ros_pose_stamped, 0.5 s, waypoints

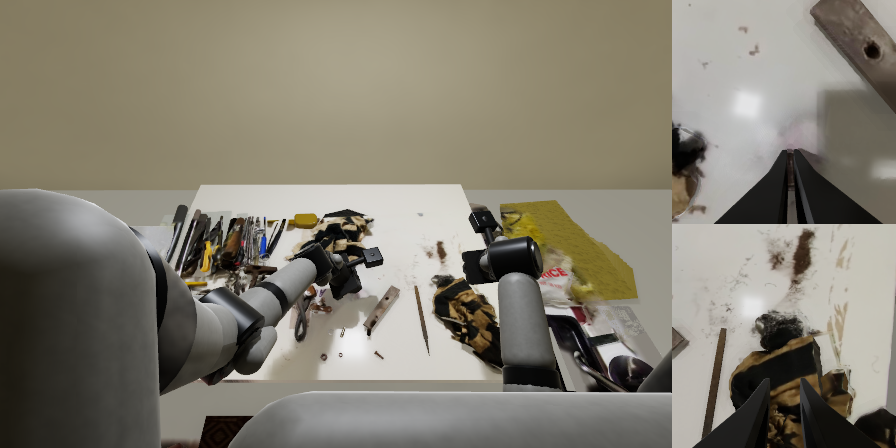R 511 -233 141, 53 8 -84, 14 -99 0, 19. L 539 18 15, 14 -44 -89, -96 -27 -2, 4. Base. Camera 64 61 738, 70 1 -71, 1 -100 0
right_pose: {position: {x: 0.5106, y: -0.2326, z: 0.1412}, orientation: {x: -0.957, y: -0.067, z: -0.280, w: 0.020}}
right_gripper: {position: 0.0186}
left_pose: {position: {x: 0.5389, y: 0.0176, z: 0.0149}, orientation: {x: 0.773, y: -0.588, z: 0.195, w: 0.135}}
left_gripper: {position: 0.0039}
base: {forward: 0.0000, left: 0.0000, turn_left: 0.000}

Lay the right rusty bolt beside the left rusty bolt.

right_pose: {position: {x: 0.5105, y: -0.2326, z: 0.1412}, orientation: {x: -0.957, y: -0.067, z: -0.280, w: 0.020}}
right_gripper: {position: 0.0194}
left_pose: {position: {x: 0.5420, y: 0.0190, z: 0.0240}, orientation: {x: 0.775, y: -0.586, z: 0.200, w: 0.127}}
left_gripper: {position: 0.0000}
base: {forward: -0.0002, left: 0.0000, turn_left: 0.000}
